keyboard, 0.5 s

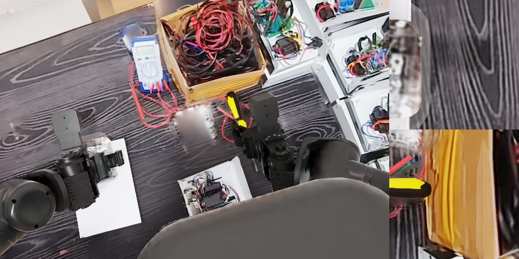R 127 858 230, -19 75 64, 96 0 29, 49. L -233 867 138, -8 94 33, 97 0 25, 104. Camera 939, 0 97 24, 100 0 0

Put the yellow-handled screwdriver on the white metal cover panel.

R> a6 f4 s1
